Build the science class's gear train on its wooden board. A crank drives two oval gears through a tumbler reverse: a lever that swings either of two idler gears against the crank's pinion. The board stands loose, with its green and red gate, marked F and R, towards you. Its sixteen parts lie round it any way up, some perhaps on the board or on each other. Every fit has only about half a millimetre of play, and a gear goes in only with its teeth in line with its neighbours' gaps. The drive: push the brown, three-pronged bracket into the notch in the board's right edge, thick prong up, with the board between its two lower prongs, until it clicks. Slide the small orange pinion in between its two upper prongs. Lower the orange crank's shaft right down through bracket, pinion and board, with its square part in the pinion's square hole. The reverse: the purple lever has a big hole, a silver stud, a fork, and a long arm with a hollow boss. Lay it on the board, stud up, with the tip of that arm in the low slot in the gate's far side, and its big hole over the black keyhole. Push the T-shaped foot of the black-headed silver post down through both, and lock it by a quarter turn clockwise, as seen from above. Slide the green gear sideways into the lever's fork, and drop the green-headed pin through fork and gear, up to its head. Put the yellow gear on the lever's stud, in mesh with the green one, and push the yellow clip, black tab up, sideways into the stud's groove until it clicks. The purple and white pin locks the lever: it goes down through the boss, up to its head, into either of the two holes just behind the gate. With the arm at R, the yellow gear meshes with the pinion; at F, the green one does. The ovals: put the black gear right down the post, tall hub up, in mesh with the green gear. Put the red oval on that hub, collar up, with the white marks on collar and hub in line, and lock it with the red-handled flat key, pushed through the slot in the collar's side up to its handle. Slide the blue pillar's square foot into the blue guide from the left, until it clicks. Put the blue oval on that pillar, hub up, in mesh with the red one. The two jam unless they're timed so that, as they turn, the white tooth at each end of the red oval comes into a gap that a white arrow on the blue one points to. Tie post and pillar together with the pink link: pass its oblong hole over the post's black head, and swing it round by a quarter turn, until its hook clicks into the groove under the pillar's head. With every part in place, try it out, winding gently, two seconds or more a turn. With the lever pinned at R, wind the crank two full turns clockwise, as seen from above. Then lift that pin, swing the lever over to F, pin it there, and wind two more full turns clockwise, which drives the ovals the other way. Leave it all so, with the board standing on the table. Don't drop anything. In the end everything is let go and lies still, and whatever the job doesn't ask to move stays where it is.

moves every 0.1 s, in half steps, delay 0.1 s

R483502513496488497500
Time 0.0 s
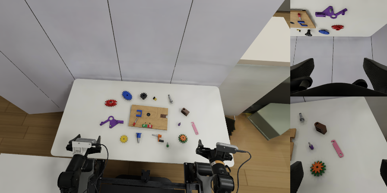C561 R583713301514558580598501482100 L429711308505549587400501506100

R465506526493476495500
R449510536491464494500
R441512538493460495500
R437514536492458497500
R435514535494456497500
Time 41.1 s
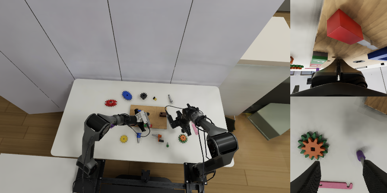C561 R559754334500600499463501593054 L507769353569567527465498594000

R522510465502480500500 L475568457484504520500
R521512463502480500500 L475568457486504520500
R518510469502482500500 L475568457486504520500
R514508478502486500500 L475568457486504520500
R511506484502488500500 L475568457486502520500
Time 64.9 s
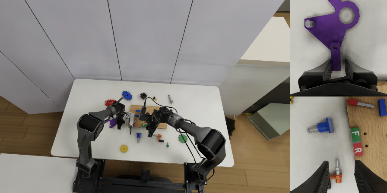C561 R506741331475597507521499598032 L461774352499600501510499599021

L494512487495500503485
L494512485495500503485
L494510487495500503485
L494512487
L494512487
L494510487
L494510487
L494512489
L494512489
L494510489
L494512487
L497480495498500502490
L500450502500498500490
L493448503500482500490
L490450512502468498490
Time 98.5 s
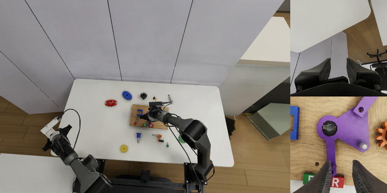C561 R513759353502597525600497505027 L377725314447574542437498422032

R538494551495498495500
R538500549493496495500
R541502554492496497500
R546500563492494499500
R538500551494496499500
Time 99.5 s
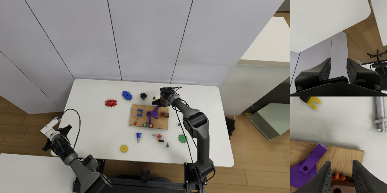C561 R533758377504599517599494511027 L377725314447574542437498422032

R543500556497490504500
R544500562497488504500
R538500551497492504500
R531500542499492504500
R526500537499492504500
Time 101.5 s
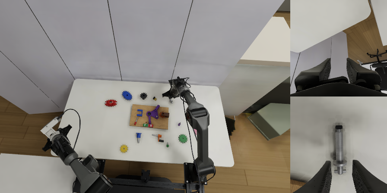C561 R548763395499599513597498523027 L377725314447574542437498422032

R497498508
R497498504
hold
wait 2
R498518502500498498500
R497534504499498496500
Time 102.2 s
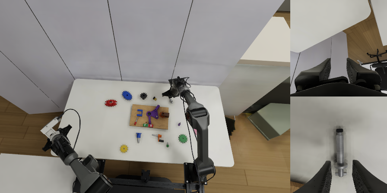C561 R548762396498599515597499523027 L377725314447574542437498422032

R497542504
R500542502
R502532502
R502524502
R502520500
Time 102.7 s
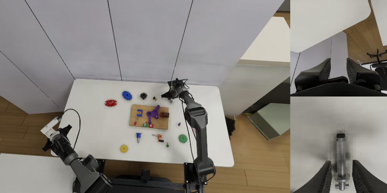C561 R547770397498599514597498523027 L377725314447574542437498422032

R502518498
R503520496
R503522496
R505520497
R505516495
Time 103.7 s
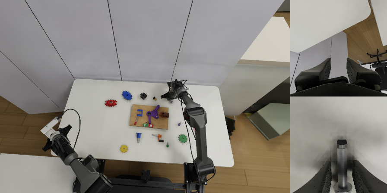C561 R547773398498599515597498523027 L377725314447574542437498422032

R503506494499500496473
R503504494499500496473
R501504494498500498488
R499504494498500500489
R499504494498500500489
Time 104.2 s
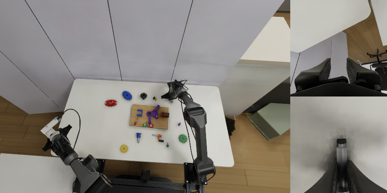C561 R548774398500599515597497523011 L377725314447574542437498422032

R499504496498500500489
R499504496
R499504496
R499504496
R499502496
R499502496
R499502496
R498502498
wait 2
R500476498
R500450498
R505448493498516502490
R509444495501532504490
R512448502505544505490
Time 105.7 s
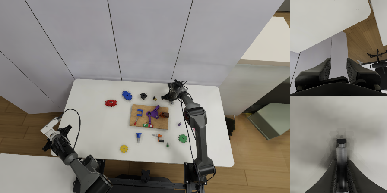C561 R549772394501600510598497519011 L377725314447574542437498422032

R514458502507548505490
R516466501506548503490
R518470499506548503490
R518470501506548503490
R518470501506550503490
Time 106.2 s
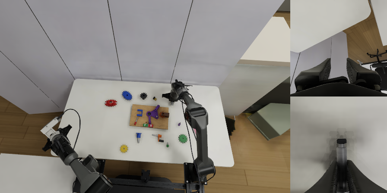C561 R550770391504600507599497487011 L377725314447574542437498422032

R520468501506550503490
R522470500506550501490
R522470500506550501490
R522470500508550501490
R522470500508550501490
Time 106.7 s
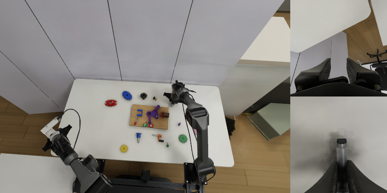C561 R552770387506600504589496455011 L377725314447574542437498422032

R524470500508550501490
R524470504508550499490
R524472502508550499490
R524472500508550499490
R526472500508550499490
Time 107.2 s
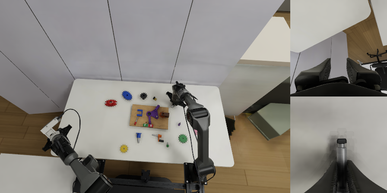C561 R554770384509600501569495428011 L377725314447574542437498422032

R526472500508550499490
R526474500508550499490
R525474498508550499490
R525474498509550497490
R525474498509552497490
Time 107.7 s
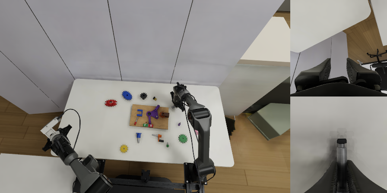C561 R557770381511599498541494409011 L377725314447574542437498422032

R527474499509552497490
R527478497509550497490
R527480497509550497490
R522488502509538497490
R517494507509526497490
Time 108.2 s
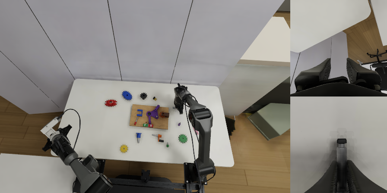C561 R561770377513599495508494401011 L377725314447574542437498422032

R514496513508516499490
R511498518510512500490
R511496520510510500490
R511500520508506499490
R509504520508504501490
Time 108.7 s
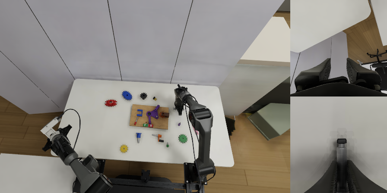C561 R562772376514599495498495400012 L377725314447574542437498422032

R509506520508502501490
R509500520508502501490
R509496518508502501490
R509492518508502501490
R509492518508502501490
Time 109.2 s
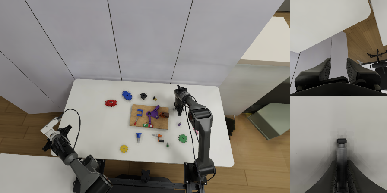C561 R562774376514599495497495400012 L377725314447574542437498422032

R509492518506502501517
R509492516506502501517
R507492515506502501513
R506494515506500501500
R504494513
R503494509
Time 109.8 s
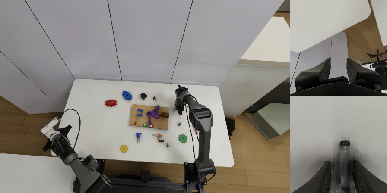C561 R563774378514599496496497400028 L377725314447574542437498422032

R501494506
R499494506
R499494504
R499496504
hold
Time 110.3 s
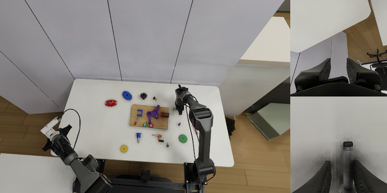C561 R563773378514599497496498400028 L377725314447574542437498422032

hold
hold
hold
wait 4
R498480500
R498460500
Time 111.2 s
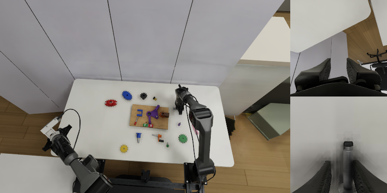C561 R563773379514599498496498400028 L377725314447574542437498422032

R498444498499500508500
R501438494495502517500
R502456490491502531500
R504476489489502541500
R502488488490500545500
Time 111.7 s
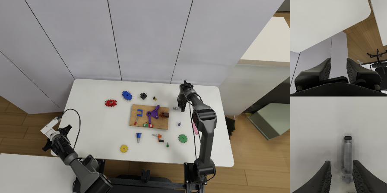C561 R564764380504600497497497400028 L377725314447574542437498422032

R502490488492498547500
R500488490495498550500
R497486491499500551500
R495486493503500551500
R496488489504502549500
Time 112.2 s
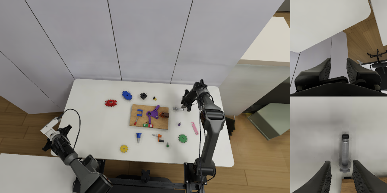C561 R566761379472596495498494400028 L377725314447574542437498422032

R494488489506502550500
R494488489508504550500
R489496492506502538500
R485506493504502525500
R483516493499502516500
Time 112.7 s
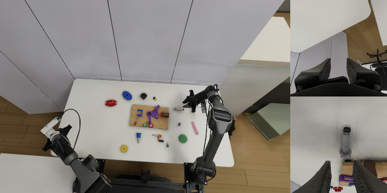C561 R568759379446584502497501400028 L377725314447574542437498422032

R481522493498502514500
R485520493498502510500
R489516494497502506500
R492514497497502504500
R494512497495504503500
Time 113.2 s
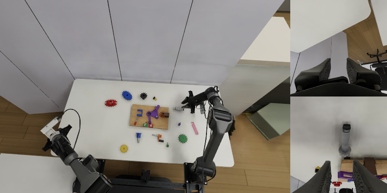C561 R566760379442581503498502400028 L377725314447574542437498422032

R494512497495504503500
R494512497495504503500
R494510497
R494506497
R496502497
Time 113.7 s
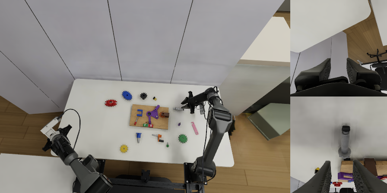C561 R565761378441581502497501400028 L377725314447574542437498422032

hold
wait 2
R489516496490498500500
R479530490482496501500
R475536490479494503500
R478524488484492501500
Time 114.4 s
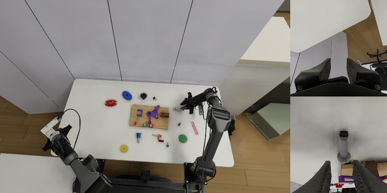C561 R564765378440580499495494400028 L377725314447574542437498422032

R483518491490492500500
R489514496496494499500
R490514498498494500500
R492514499
R494508501
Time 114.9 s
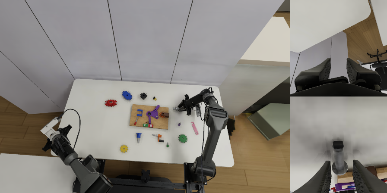C561 R561770376440579493496488401028 L377725314447574542437498422032

R493508503
R493510507
R495510507
R495508505
R497508504
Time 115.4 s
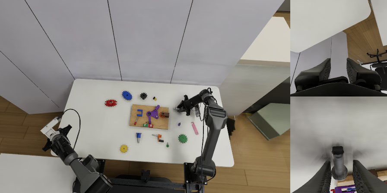C561 R560772376440579492497487401028 L377725314447574542437498422032

R497508504
R497508504
R497508504
R499508504
R498508502502498498472
R500508502500498498472
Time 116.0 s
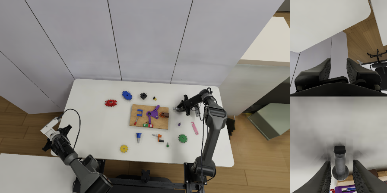C561 R560772377440579493498489401021 L377725314447574542437498422032

R498506498498498498487
R499506496498498500490
R501506496498498500490
R501504496498498500490
R501504496
R501504496
R501504496
R501504496
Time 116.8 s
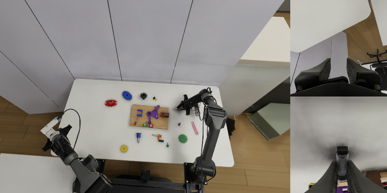C561 R560772377440579493498489401011 L377725314447574542437498422032

R501504496
R501504496
R501504496
R501504496
R498476498
R498448500502500500490
R485434495516496499490
R473420493533492500490
R462426496545490498490
R459438503552490495490
R461446505552488493490
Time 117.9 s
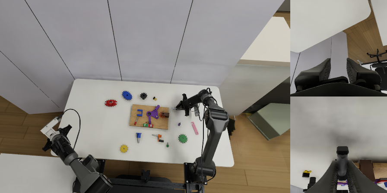C561 R556765375442581500503503400011 L377725314447574542437498422032

R462450506553488489490
R463452504551486486490
R463452504549486484490
R464454506549484484490
R466454506548484482490
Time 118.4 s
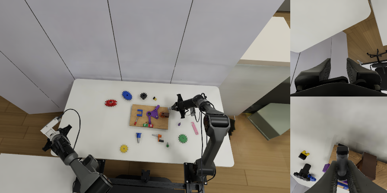C561 R547760373449584520516532407011 L377725314447574542437498422032

R467456504548484482490
R467456504546484480490
R469458505545482477490
R471458505543482477490
R469460503543482475490
